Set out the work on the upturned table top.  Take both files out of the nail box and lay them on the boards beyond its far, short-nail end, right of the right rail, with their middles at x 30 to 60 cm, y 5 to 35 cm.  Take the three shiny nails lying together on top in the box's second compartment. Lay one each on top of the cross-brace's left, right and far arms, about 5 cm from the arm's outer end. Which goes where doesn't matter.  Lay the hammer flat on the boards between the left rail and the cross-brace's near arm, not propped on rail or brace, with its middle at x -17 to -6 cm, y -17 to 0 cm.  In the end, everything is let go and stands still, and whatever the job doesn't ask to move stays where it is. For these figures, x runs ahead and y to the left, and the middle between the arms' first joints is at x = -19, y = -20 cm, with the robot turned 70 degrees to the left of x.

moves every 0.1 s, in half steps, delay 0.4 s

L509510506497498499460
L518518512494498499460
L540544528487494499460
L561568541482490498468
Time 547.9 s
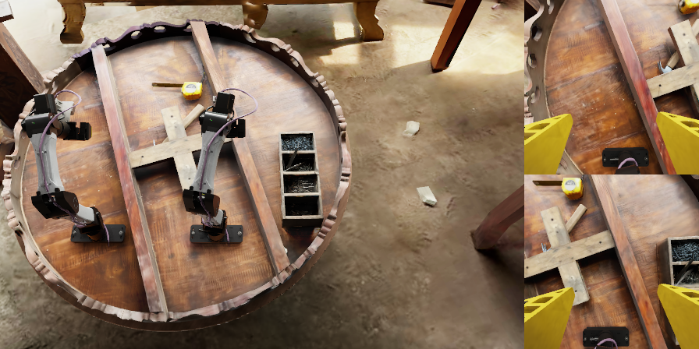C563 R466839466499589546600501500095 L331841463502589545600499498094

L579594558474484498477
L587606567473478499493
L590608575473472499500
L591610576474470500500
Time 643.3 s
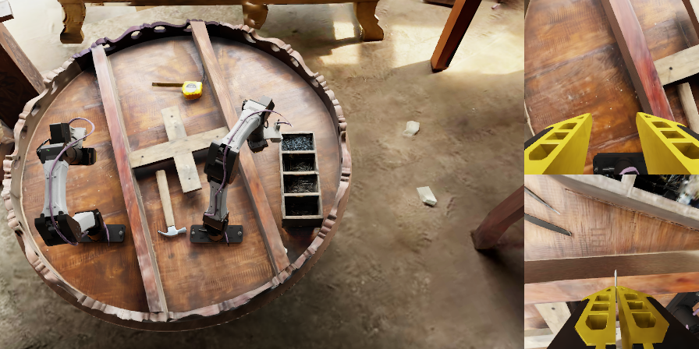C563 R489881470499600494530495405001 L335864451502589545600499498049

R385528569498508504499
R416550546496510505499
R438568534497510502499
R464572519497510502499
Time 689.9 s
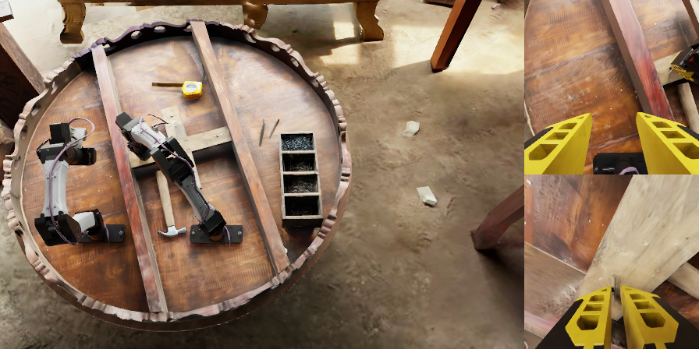C563 R380897471488599509573515434010 L335864451502589545600499498049

R615380460533454463537
R616392461534452461517
R602414473531456463500
R588432477526460463500
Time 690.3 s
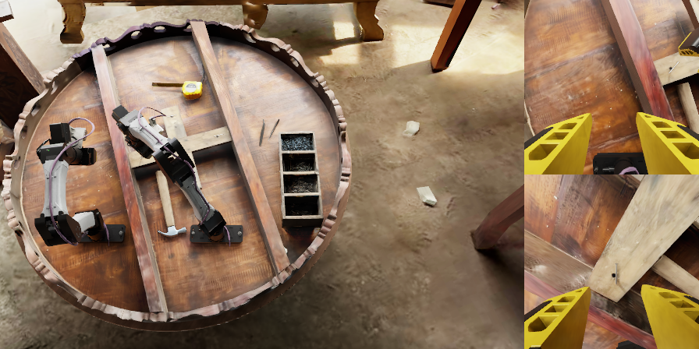C563 R383886471493599513577514438067 L335864451502589545600499498049

R573444483522466468500
R560448486519470475500
R547456491517478482500
R536462493513484487500
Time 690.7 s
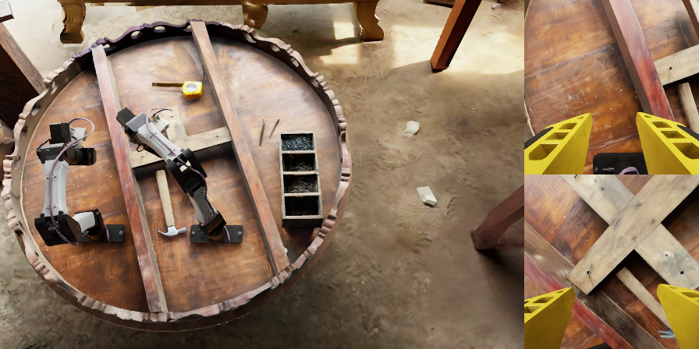C563 R398871466504596528590509457093 L335864451502589545600499498049

R523470495509488492500
R516476494507492496500
R513478494506494498500
R510478493504496499500
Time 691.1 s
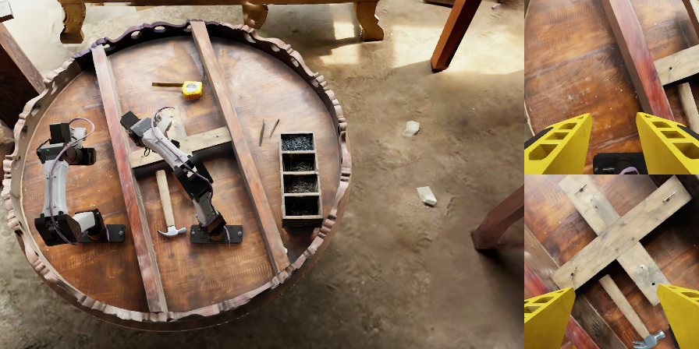C563 R406866465511592536595501469093 L335864451502589545600499498049

R510476493506496501500
R508476494506496501500
R508476494506496501500
R508476494506496501500
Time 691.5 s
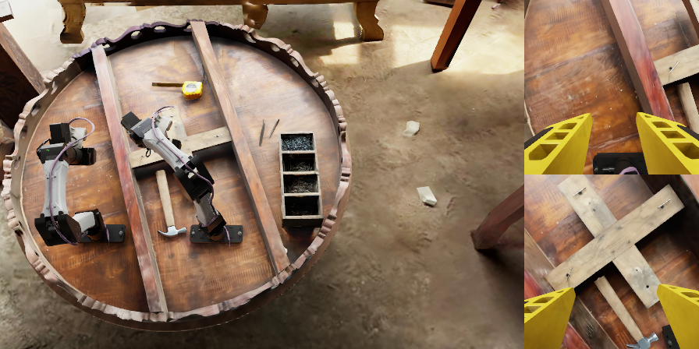C563 R407866464513592538596498471093 L335864451502589545600499498049

R508476494506496501500
R508476494506498501500
R508476494
R508476494
R508476494504498502500
R508476494504498502500
R507478496504498502500
R505482497
R504482499
R504484499
R503486501
R503486501
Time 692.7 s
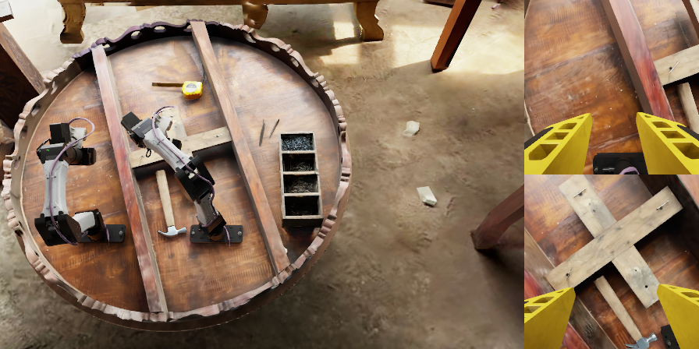C563 R408865464513592538596498472093 L335864451502589545600499498049

R503486501
R503486501
R503486501
R503486501
R501490502
R499492503
R499496503
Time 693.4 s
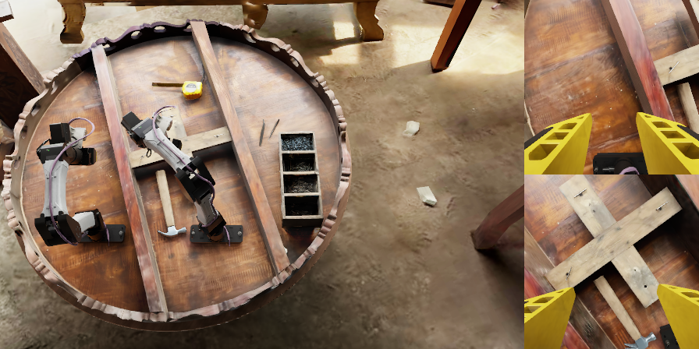C563 R408864464513591538596498472093 L335864451502589545600499498049

R499496503
R499496503
R498496504
R499496503
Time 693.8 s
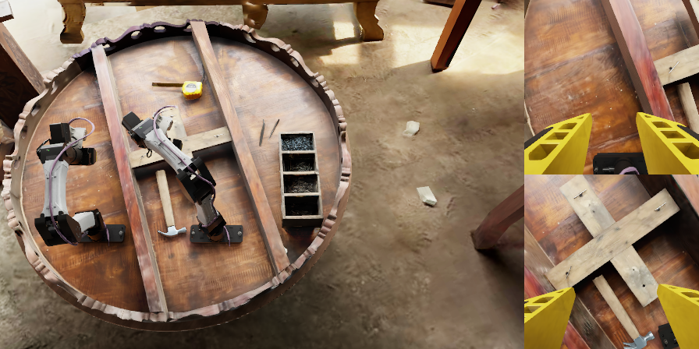C563 R409863463513591539596498473093 L335864451502589545600499498049

R499496503
R498496504
R499496503
R498496504
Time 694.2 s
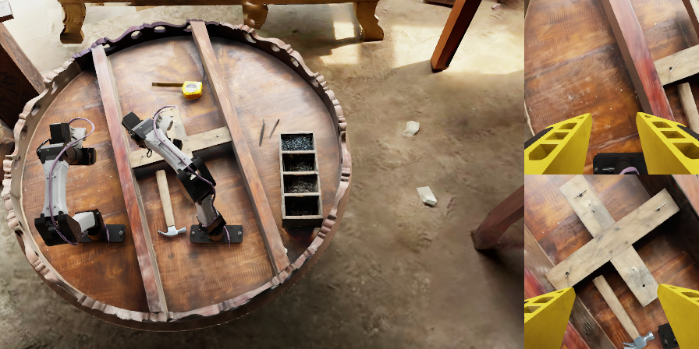C563 R409863463513591539596498473093 L335864451502589545600499498049

R499496503
R499496503
R498496504
R498496504
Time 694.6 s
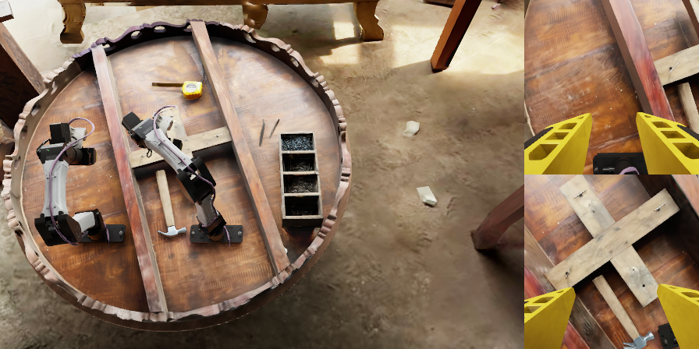C563 R409863463513591539596498473093 L335864451502589545600499498049

done
